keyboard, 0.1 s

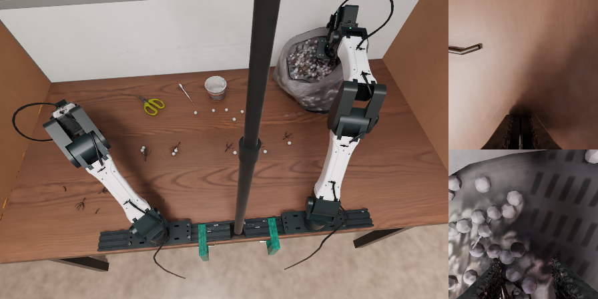R 366 646 789, 10 75 65, 99 1 -16, 33. L -529 865 506, -14 99 1, 16 2 99, 2. Camera 879, -2 86 51, 100 2 0

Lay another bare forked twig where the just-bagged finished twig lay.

R> a3 r9 s1 L> d4 r9 x2
